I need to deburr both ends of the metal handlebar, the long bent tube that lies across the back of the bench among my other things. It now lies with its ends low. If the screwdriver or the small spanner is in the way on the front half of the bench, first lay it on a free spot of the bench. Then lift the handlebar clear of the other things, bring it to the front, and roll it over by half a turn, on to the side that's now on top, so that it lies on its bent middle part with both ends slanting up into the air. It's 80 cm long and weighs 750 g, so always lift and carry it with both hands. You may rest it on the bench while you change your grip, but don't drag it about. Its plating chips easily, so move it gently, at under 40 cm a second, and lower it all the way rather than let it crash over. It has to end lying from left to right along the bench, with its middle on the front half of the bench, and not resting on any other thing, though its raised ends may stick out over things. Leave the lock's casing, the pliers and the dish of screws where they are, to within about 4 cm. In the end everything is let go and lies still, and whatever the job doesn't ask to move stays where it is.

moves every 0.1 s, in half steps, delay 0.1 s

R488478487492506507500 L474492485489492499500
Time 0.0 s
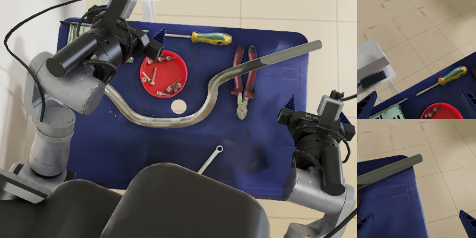C581 R579758301520559578597501475103e543723187 L479728342544558569585498447103e427724249

R477454475484510514500 L450486470479484498500
R482452486492508512500e531498514 L461480480487486500500e466490532
R485454486491508509500e548496516 L459480479485486499500e453486539
R475452474482510513500 L449484467478484500500
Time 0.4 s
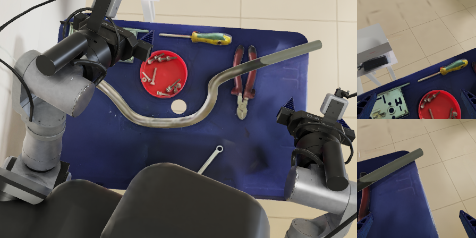C581 R575752295519569570594507468103e546723191 L471727336538567564590490457103e423722254

R479454489491506509500 L458482481487488500500
R481454488493508510500e544492533 L461480480487488500500e433470542
R478452473484512514500e558486550 L448482469478482500500e358428562
R482456486489506508500 L456484480485488503500
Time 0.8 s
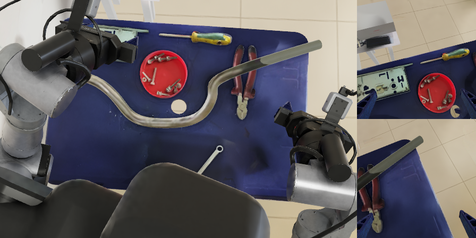C581 R571744291517577562591511461103e553721197 L463724331533574558594484469103e414718260

R481456488490506511500 L454488476485488503500
R477450475485512517500e665418537 L447484467479482498500e404418525
R487454486491508509500e670406519 L454486481487488503500
R487458473483508507500e662374526 L456486480486488502500
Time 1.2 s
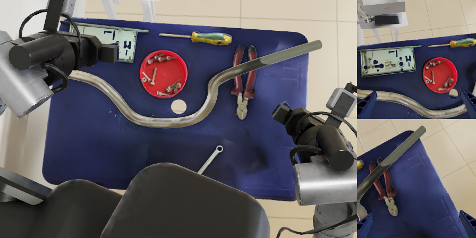C581 R566735288513583555587517454103e570714206 L453721325527582551596481481103e393703268

R479450471481508511500 L447484467476482499500e440432503
R488460485490504506500 L454486481484486501500e446438500
R487462486490506506500e545428527 L457488483486486502500
R480460478487510512500e544420529 L457488474482484500500
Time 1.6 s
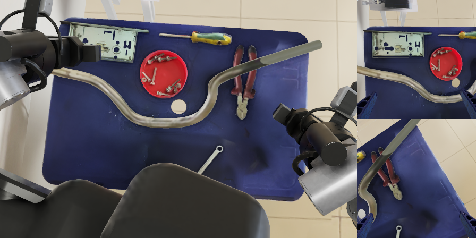C581 R562727283509589545583518447103e592694212 L444718320522588542597479493103e383692269

R488458485489508508500 L457486478485486499500e464456486
R493478492493504505500 L474494489491492500500e470460485
R494482495495504504500e517460506 L477496493493492501500
R491482491495506506500e521452504 L477494488491492500500
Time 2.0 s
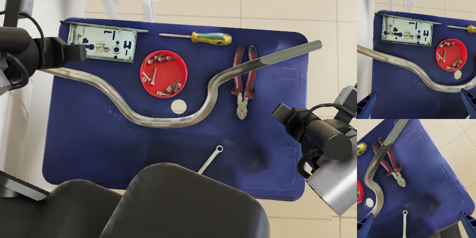C581 R559720280505592538579519442103e597683217 L438716316520592535598478502103e378684267

R493480492494504504500 L477494488491492500500e476462486
R495484493495504504500 L482494491493494501500e471452483
R496488495495504504500e512464499 L483496494495496502500
R496490495e516454495 L488498494496496500500
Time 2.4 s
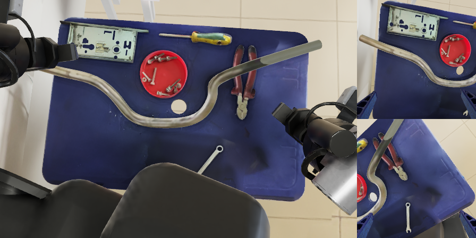C581 R558717278503594534577520439103e600676218 L434715314518593531597479508103e374678264

R497490496497502501500 L488498494496496500500e483466485
R496492495496502503500 L488498494494496499500e480456483
R496492495e509464496 L487498495496496500500
R497492496498502504500e512454490 L491498495
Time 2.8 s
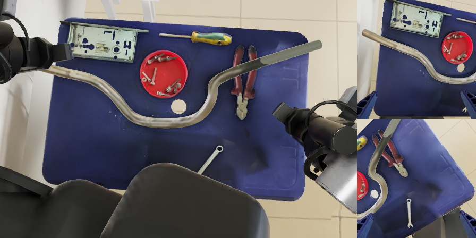C581 R557715277501595532576520438103e601670218 L432714312518594528597479511103e371673262

R501496498 L496498498e491476491
Le492476494
hold
hold
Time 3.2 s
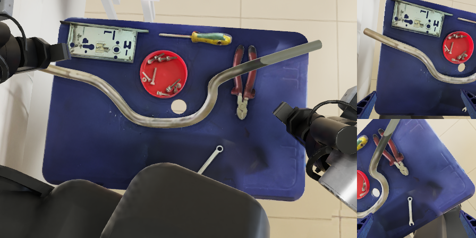C581 R557714277501595531575520437103e603665216 L431714312518595528597479512103e370670261

hold
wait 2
R494520521498506504460 L500520504492486498460
R488542541497512510460 L500538509485472499460
R486550549498514513460e489516521 L502548510482468500460e500460518
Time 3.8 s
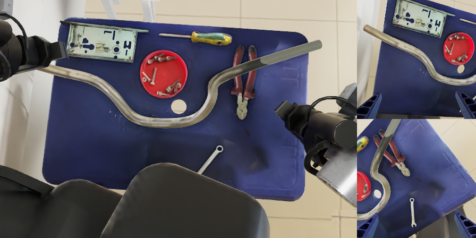C581 R555718281499595531572522434070e602667219 L431718313516596524595479523071e370668262

R488550550496514512477e490510520 L502548510485468499477e502458519
R496530529497508505489 L495530504491482500490
R493530528498510508500 L498530504489482499500
R489540544499514511500 L500540509485472499500
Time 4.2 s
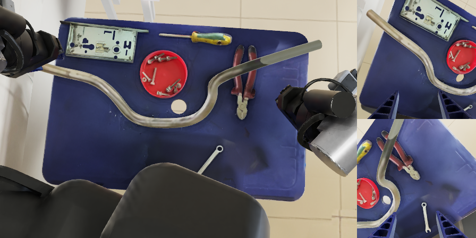C581 R553725288495595530566526429048e600671222 L431724314513597519590480539049e371664265

R486552549496514512500 L499548511482468500500
R489552548496514512500 L501550512483470498500
R489552548496514512500 L501550512485470499500
R489554548496514512500 L500550513485468499500
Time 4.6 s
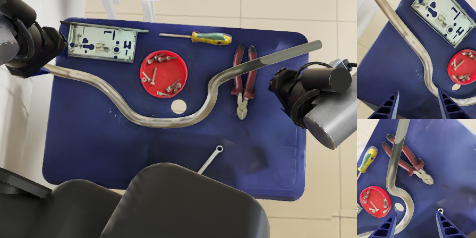C581 R550736299489595529555530422048e595678228 L431735316510599509577487563049e373664271

R490554546498514513500 L503552513483468498500
R490556546496514512500 L501554512483468498500
R496534525497508505500 L499532506491482500500
R495532527499508506500 L501534507491480500500
